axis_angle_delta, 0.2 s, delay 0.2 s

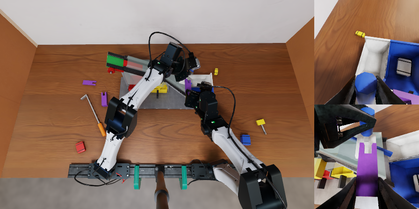R 364 -141 155, 81 26 -52, -2 -88 -47, 27. L 469 -147 172, 25 -74 -63, -97 -22 -13, 25. Camera 49 9 891, 32 1 -95, 0 -100 -1

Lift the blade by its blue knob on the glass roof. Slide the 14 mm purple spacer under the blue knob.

right position: 1.0 0.4 -0.4; rotation: -0.92 -0.39 0.03 0.5; gripper: 0.0
left rotation: -0.30 -0.84 -0.46 0.1; gripper: 0.0
